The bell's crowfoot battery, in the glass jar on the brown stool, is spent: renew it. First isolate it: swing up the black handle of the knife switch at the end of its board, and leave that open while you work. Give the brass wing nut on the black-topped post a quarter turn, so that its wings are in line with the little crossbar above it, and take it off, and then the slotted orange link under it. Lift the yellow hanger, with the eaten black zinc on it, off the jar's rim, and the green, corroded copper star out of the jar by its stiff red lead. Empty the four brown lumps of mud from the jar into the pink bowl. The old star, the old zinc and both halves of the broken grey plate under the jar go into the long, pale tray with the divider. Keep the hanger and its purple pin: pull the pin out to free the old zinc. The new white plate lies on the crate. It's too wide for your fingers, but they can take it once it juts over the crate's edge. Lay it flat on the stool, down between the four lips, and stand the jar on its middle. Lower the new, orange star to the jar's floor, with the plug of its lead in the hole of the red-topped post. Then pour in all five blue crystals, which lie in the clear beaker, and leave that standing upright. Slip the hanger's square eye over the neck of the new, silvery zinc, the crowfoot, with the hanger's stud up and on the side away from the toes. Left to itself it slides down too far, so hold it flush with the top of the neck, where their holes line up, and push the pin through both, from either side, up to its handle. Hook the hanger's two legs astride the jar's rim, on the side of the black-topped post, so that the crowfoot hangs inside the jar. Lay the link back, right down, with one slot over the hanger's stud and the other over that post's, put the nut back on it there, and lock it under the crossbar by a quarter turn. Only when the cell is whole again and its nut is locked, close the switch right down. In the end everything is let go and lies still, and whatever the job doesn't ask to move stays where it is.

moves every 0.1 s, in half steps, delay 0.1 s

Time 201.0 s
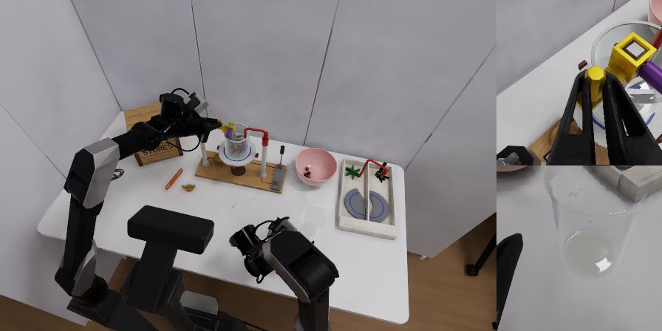C554 R541717346573529563565500424097 L480680421576540551555503416012

L498506501
hold
hold
L498502501501500502514
L497502503501500502514
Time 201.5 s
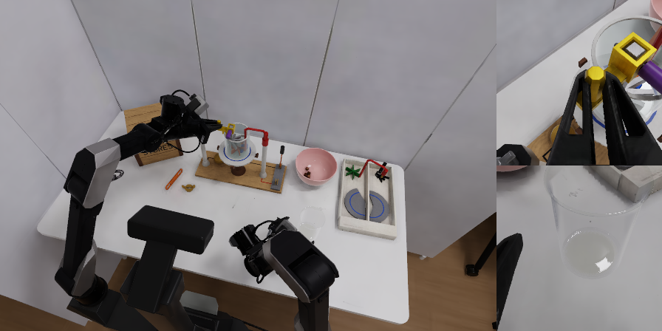C554 R541717346573529562565500424097 L480680421576540551555503416013

L484488494500500500511
L469478483
L454474467
L447478456
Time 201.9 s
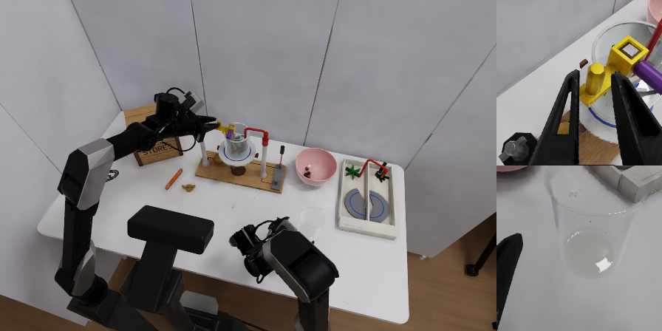C554 R541717346573529563565500424097 L475675418577538552555504416025

L435512451493494506500
L429542448488490511500
L428578461480484518500
L432592477476480519500
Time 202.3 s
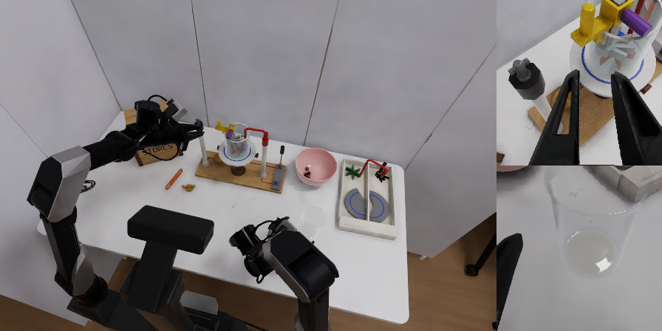C554 R541717346573529563565500424097 L464677409573543553558503419025

L437606488473478522500
L440612491471478524500
L442610492471478522500
L442610492473476522500
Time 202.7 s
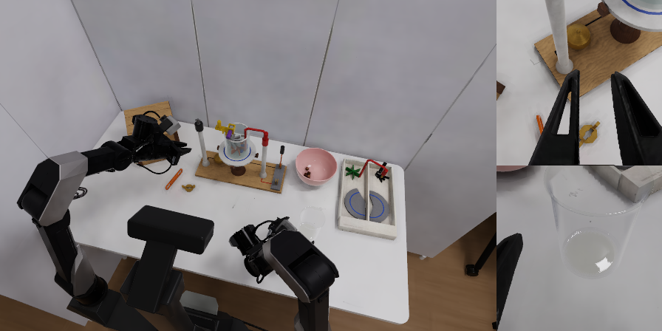C554 R541717346573529563565500424097 L453694407558560555569499428025

L440612493471476524500
L440612491471478524500
L440610491471478522500
L439610489471478522500
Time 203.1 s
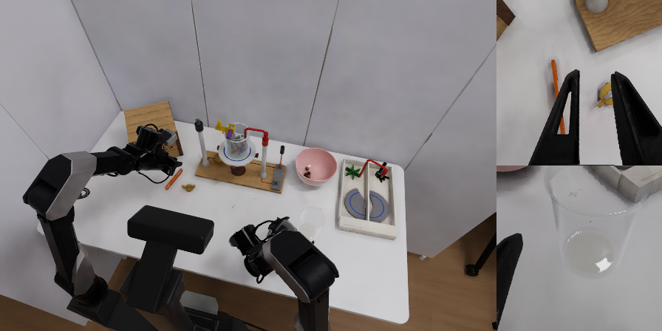C554 R541717346573529563565500424097 L440715406538577551582498442025

L450592490476482519500
L460572490481486515500
L477542492488492509500
L488522493493498504500
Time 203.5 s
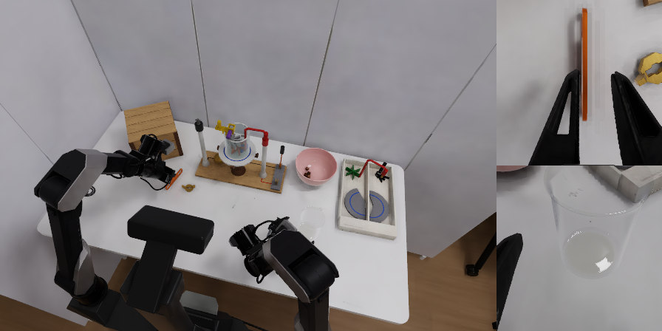C554 R541717346573529563565500424097 L434727405527585546587500450025

L495512495
L495510495
L497510495
L497510495
L497506497
L497506497
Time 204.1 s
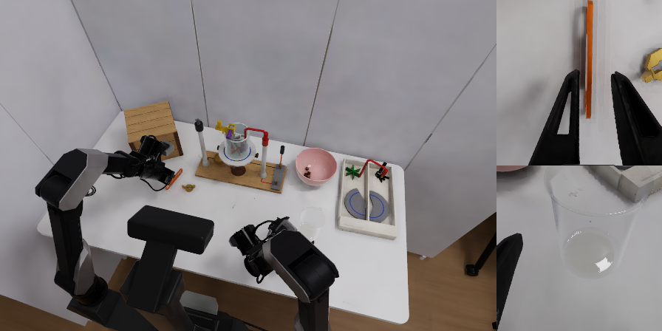C554 R541717346573529563565500424097 L433729405526586544587500451025

L498504499
hold
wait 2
L503512503
L506526507
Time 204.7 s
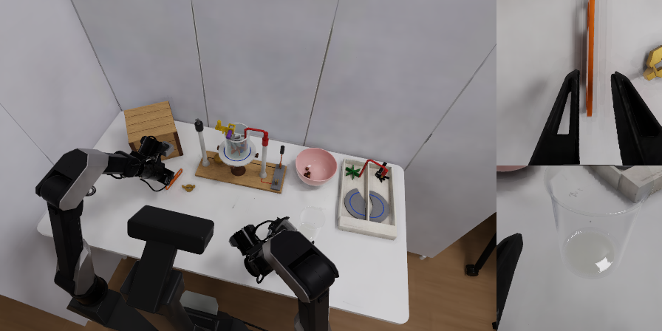C554 R541717346573529563565500424097 L433730405525586544587499451025

L504534509
L501536510499498502500
L501532512
L503532512
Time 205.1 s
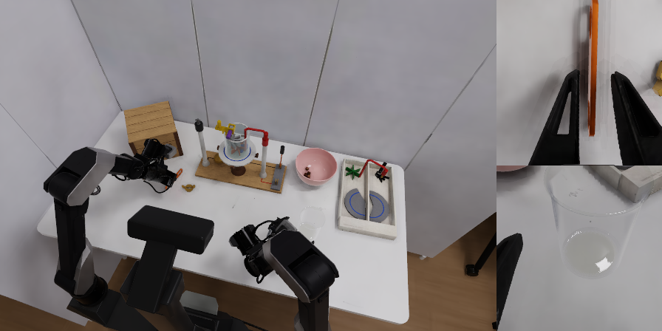C554 R541717346573529563565500424097 L433735407525586544587500451025

L500520506
L499508502
L499500502502498499475
L499498502502498499475
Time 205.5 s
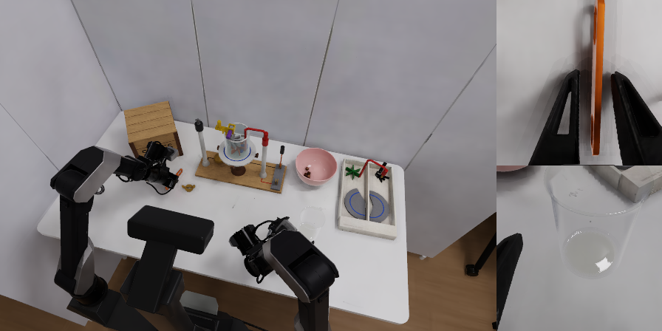C554 R541717346573529563565500424097 L434739408525587543587500451012

L498498501500500500488
hold
hold
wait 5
L502474501
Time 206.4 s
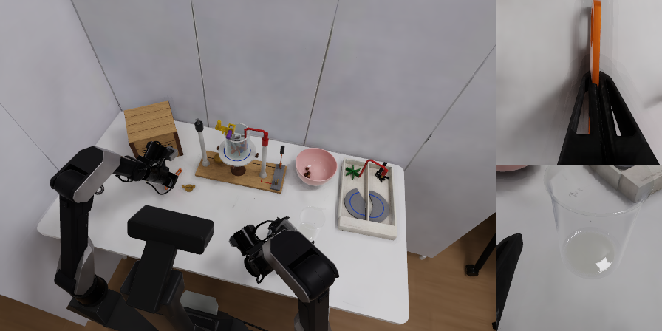C554 R541717346573529563565500424097 L433739408524587543588500452004

L507448502504500499496
L513416509517508502496
L515402509527516507496
L522396505538526513496
